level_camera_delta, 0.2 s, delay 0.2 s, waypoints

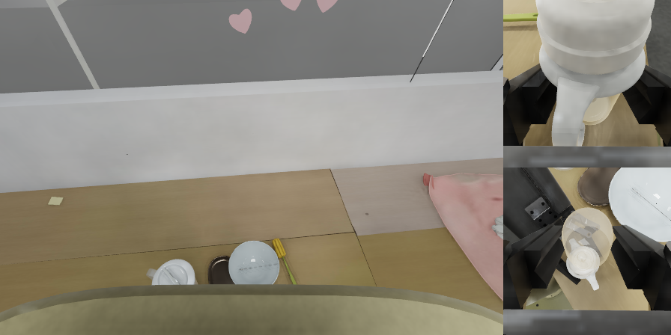R 62 838 148, -51 81 28, 48 0 88, 42. L 67 981 141, 79 58 20, 25 0 -97, 48. Base. Camera 1032, 0 75 66, 100 0 0

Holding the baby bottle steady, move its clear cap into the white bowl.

R499498508499500500490 L500500500500499501490 B500500500
